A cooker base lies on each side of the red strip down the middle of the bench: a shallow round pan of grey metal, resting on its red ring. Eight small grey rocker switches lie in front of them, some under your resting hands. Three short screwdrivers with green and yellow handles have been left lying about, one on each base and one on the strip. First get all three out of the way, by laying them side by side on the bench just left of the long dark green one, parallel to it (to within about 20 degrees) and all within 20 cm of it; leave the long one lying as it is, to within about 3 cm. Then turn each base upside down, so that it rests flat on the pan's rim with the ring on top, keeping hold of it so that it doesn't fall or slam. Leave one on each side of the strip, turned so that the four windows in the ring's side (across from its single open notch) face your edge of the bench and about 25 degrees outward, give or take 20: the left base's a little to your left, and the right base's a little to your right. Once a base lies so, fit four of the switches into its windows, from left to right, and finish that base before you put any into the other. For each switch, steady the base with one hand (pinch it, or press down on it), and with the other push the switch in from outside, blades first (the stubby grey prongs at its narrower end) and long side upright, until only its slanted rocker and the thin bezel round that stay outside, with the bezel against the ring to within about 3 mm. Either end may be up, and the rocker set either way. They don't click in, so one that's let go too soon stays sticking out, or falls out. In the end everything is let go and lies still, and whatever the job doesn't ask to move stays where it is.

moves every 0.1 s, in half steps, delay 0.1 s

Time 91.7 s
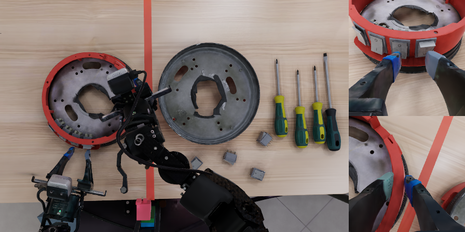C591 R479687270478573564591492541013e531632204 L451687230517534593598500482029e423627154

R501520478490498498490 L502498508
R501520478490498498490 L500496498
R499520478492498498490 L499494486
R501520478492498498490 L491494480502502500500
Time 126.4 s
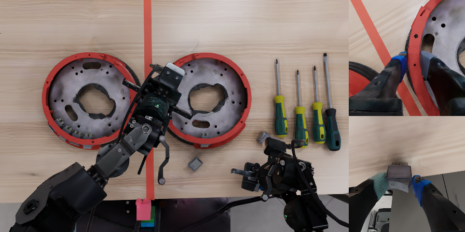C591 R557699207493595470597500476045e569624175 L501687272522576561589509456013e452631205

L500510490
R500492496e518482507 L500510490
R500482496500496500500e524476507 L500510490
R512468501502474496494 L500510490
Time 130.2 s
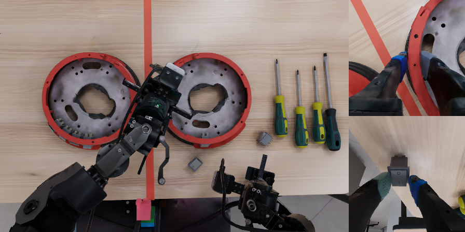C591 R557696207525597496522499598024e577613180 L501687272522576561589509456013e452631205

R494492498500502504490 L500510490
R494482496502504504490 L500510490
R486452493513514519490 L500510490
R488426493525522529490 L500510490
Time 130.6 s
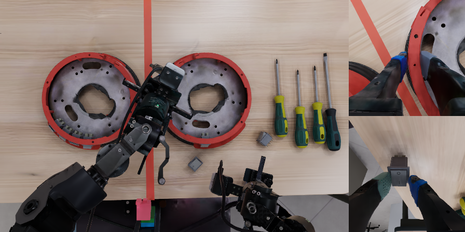C591 R553693207517599498527497596024e580608180 L501687272522576561589509456013e452631205

R488424495532530540490 L500510490
R488436495536536544490 L500510490
R490468508538538546490 L500510490
R487496515538538548490 L500510490
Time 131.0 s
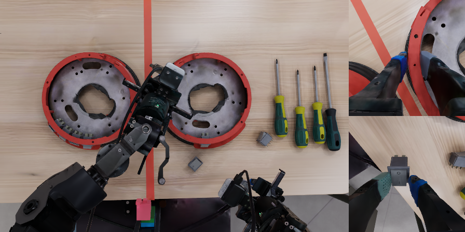C591 R546680211484595528554485583024e585593177 L501687272522576561589509456013e452631205

R483516523536540550490 L500510490
R479522529538542552490 L500510490
R468524535539542556490 L500510490
R466526534537542556490 L500510490
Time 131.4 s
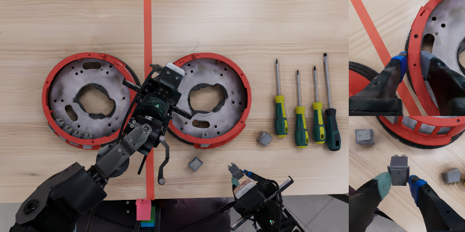C591 R542682218464571561579489560024e583598174 L501687272522576561589509456013e452631205

R468524537532536548490 L500510490
R470520539524530537490e454584460 L500510490
R478512533515518521490 L500510490
R487504525508510510490 L500510490
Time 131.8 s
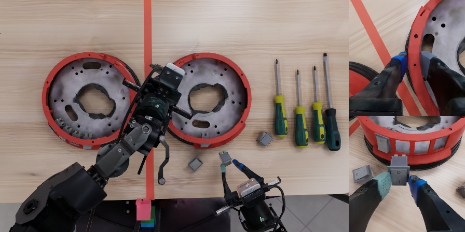C591 R536686225462549579590501543024e578611168 L501687272522576561589509456013e452631205

R495502512 L500510490
R500498510 L500510490
R502498508 L500510490
R502498506 L500510490
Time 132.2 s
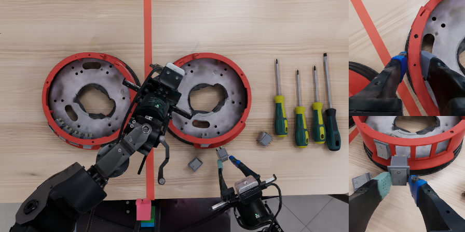C591 R535686225462548579591503542024e576614167 L501687272522576561589509456013e452631205

R502498506 L500510490
R502498506 L500510490
R502498504 L500510490
L500510490
L500510490
L500510490
R498500504 L500510490
R498500510502500498490 L500510490
R495500512 L500510490
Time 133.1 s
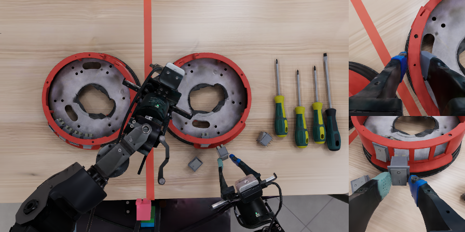C591 R535686227462548579591503542024e576614167 L501687272522576561589510456013e452631205

R496500510 L500510490
R498500508 L500510490
R498500508 L500510490
R498502508 L500510490
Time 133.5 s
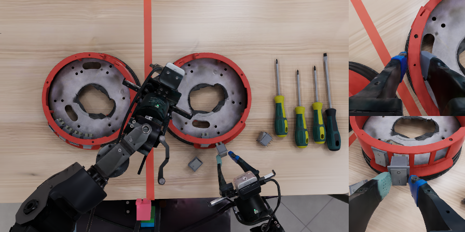C591 R535686228462547579591502542024e575615167 L501687272522576561589510456013e452631205

R496502508 L500510490
R494506504 L500510490
R492508502 L500510490
R494508502 L500510490
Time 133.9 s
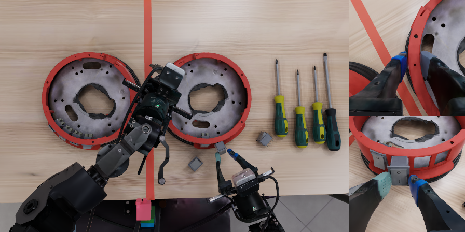C591 R534687229463547580591502542024e575616168 L501687272522576561589510456013e452631205

R496502506 L500510490
R502498504 L500510490
R506494504 L500510490
R506494502 L500510490
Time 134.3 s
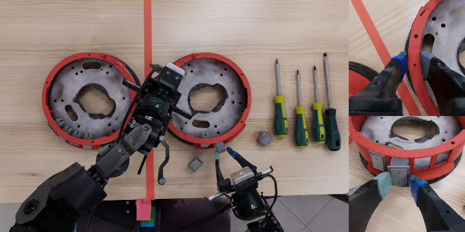C591 R534687230463547580591502542024e575617168 L501687272522576561589510456013e452631205

R506494502 L500510490
R506496504 L500510490
R502498506504504500490 L500510490
R500500510510510500490 L500510490
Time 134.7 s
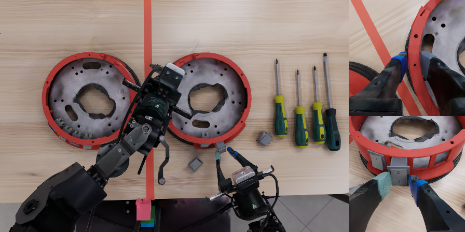C591 R534687230462548579591502542024e574617168 L501687272522576561589510456013e452631205

R495502512516514501490 L500510490
R494504510518516501490 L500510490
R496502508512512503490 L500510490
R494504510508504502490 L500510490
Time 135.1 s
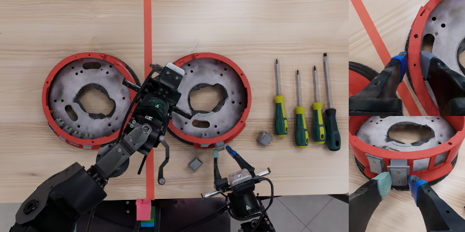C591 R533688232469540586594500534024e571621167 L501687272522576561589510456013e452631205

R493504512508500502490 L500510490
R493506512508500502490 L500510490
R496504508 L500510490
R498502504 L500510490
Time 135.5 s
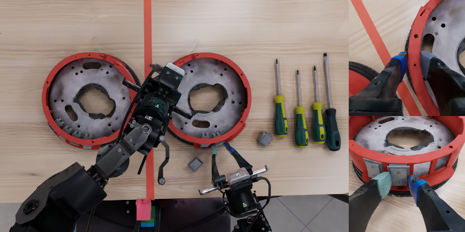C591 R533688234469536588594499534024e569623167 L501687272522576561589510456013e452631205

L500510490
L500510490
L500510490
L500510490
L500510490
L500510490
R500500500500500500514 L501512488
L501514488
R505498488 L499514486
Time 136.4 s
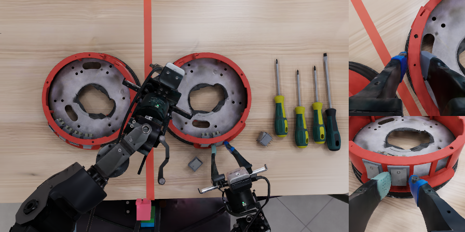C591 R533688234469535588594499533035e568623167 L501687272522576561589510456013e452631205

R505496474500498500492 L499516486
R503498468498506500491 L499516484
R499502472498512500494 L499516484
R483502479498524500500 L499516484
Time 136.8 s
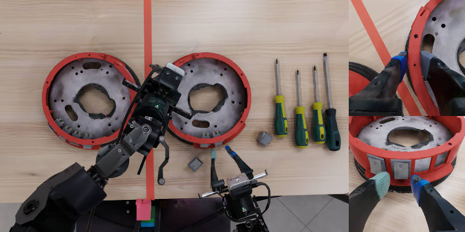C591 R533688230472535589595498531028e567624164 L501687272522575562589510456013e452631205

R471502487498532502500 L499516484
R470500495498522506500 L499516484
R486502501496510504500 L499516484
R500504510 L499516484
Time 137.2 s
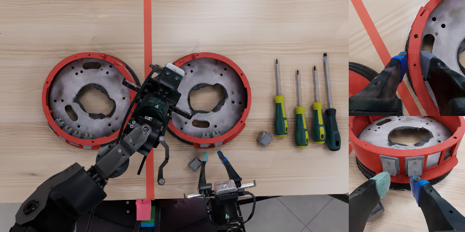C591 R528688229484535592598499517027e563626162 L501687272522575562589510456013e452631205

R501502514 L501516484
R501500516 L499516484
R499502516 L499516486
R501502512 L501516484
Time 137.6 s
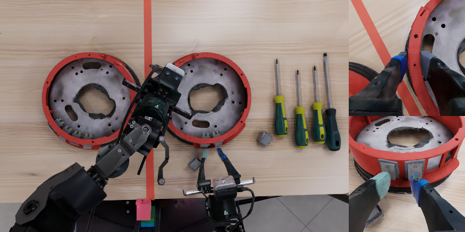C591 R528688231484535592599499517027e563627162 L501687272522575562589510456013e452631205

R502502506 L499516484
R504500492e497498486 L499516484
R505500482e497496480 L501516484
R507498474 L501516484
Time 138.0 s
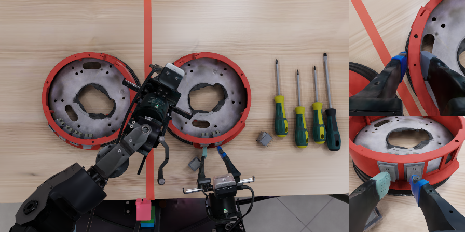C591 R529688231485535593599498516027e563626162 L501687272522575562589510456013e452631205

R501498468496498500500 L499516484
R494494462486482495521 L501516484
R488492455476470489521 L499516484
R480494455465456484512 L499516484
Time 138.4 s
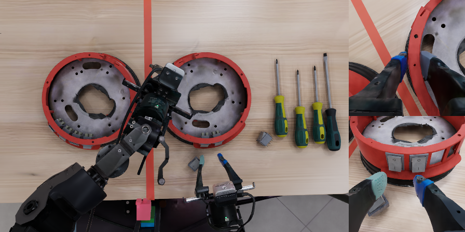C591 R527687225477543588597499526047e567622161 L501687272522575562589510456013e452631205

R472494461459446482500 L499516484
R479490477469456485500 L501516484
R488488493482470489500e525472523 L499516484
R496494498492486494500e510488506 L499516484
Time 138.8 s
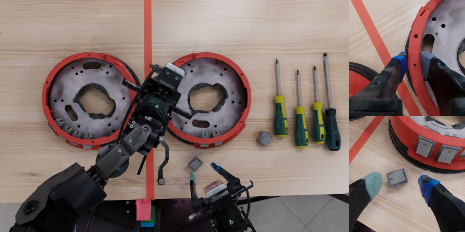C591 R521687218460564565585500552047e575615166 L501687272522575562589510456013e452631205

R502496500 L501516484
R504500500 L499516484
R504500498 L501516484
R506500498 L501516484
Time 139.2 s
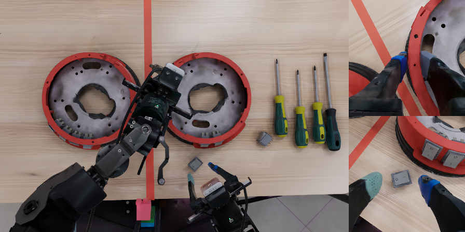C591 R521686219459564564584500554047e576614167 L501687272522575562589510456013e452631205

R504500498 L501516484
R504502498 L499516484
L499516484
L499516484
R498510502 L501516484
R496520506 L501516484
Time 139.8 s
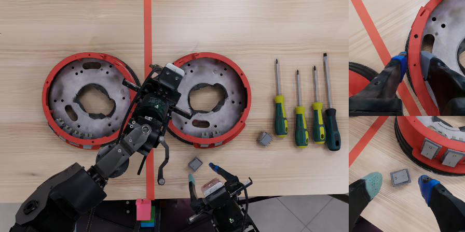C591 R521686218459565564584499554047e575615167 L501687272522575562589510456013e452631205

R491536512 L499516484
R483544515 L501516484
R483540515 L499516484
R483532515502498504500 L499516484
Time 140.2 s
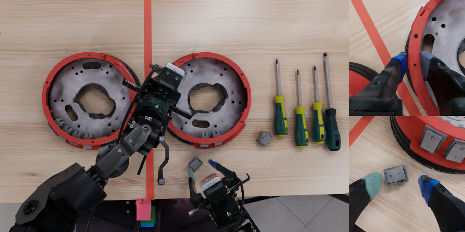C591 R521694220461566564584498554047e573619167 L501687272522575562589510456013e452631205

R487520511 L501516484
R490512508 L499516484
R490504506500500502460 L499516484
R490502502500500502460 L499516484
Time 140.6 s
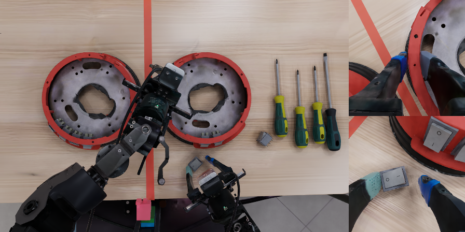C591 R520697222460565564584499554034e570622167 L501687272522575562589510456013e452631205

R492500502500500502466 L501516484
R494500500500500502469 L499516484
R494500502500500502469 L499516484
R494500502500500502469 L499516484
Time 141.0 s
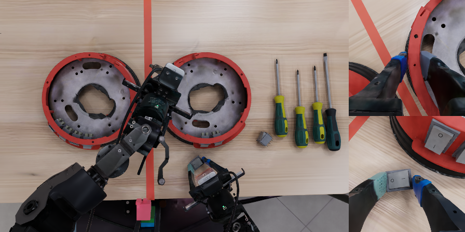C591 R520697222460565564584499554032e570622167 L501687272522575562589510456013e452631205

R498492500 L499516484
R500486498 L501516484
R521480483500508500490 L499516484
R544480468498518498490 L499516484
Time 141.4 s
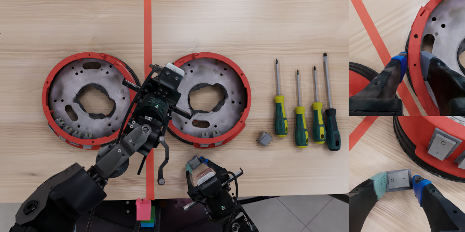C591 R519695221459564565585500553031e571620166 L501687272522575562589510456013e452631205

R576490459496528498490 L499516484
R594498458496536498490 L499516484
R615504471494544496490 L499516484
R619506484494546496490 L499516484
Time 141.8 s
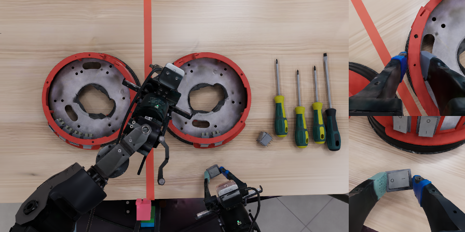C591 R535693216476565572595501530031e574615162 L501687272522575562589510456013e452631205

R616506495496544494490 L499516484
R606510497496540496490e499488476 L501516484
R572516497498526498490e491500482 L499516484
R544522496498516498490 L499516484
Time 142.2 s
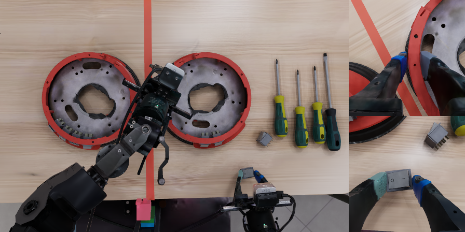C591 R556694217498566575600498505031e575613158 L501687272522575562589510456013e452631205

R514520495498508500490 L501516484
R504512500 L501516484
R498504504502500502517 L499516484
R500500502502500502517 L499516484494502500490
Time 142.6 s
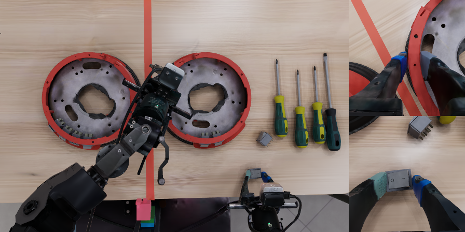C591 R558697216500567574600498501032e573614157 L501687272522575562589510456013e452631205

R500500500500500500515 L501516484494500500490
L499516484494500500490
R500490500 L499516484494500500490
R500482500498498498500 L501516484494500500490
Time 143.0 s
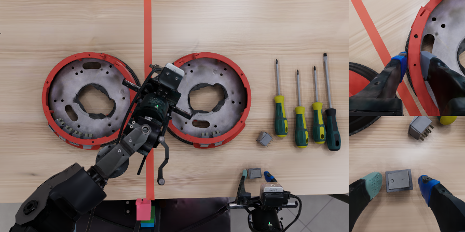C591 R557697216500567575600499501047e574613158 L501687272522575562589510456013e452631205

R500472498489484487494 L499516484494500502490
R504468496479470477494 L499516484494500502490
R502470498470450467500 L499516484494500502490
R500480498460436458500 L501516484494502502490
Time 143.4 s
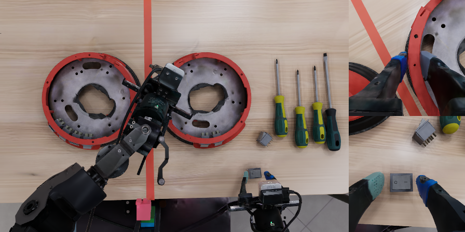C591 R556693214496577563597488520042e579607163 L501687272522575562589510456013e452631205

R504480506460432454500 L501516484494502500490
R505474516462432454500 L499516484494500502490
R503474518462432454500 L499516484494500502490
R503474522464432456500 L499516484494500500490
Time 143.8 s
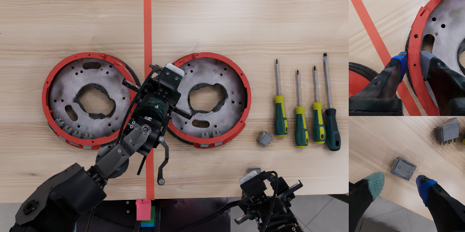C591 R557691212500595532569477569042e583601173 L501687272522575562589510456013e452631205

R499474524466434458500 L501516484494500502490
R497476524466436458500 L499516484494500502490
R487480521468438462500 L501516484494502502490
R485482521468440464500 L501516484494502502490
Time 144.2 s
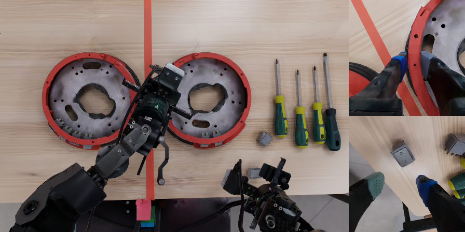C591 R558687211522597506523489597042e581606178 L501687272522575562589510456013e452631205

R483486519477456475500 L499516484494500502490
R483490521487472485500 L499516484494500502490
R491496512494488492500 L499516484494500502490
R496500508 L501516484494500502490
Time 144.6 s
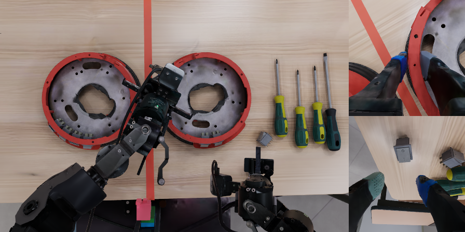C591 R556685214534594500499500600042e577613182 L501687272522575562589510456013e452631205

R498500502 L501516484494502500490
L501516484494502502490
L499516484494500502490
L499516484494500502490
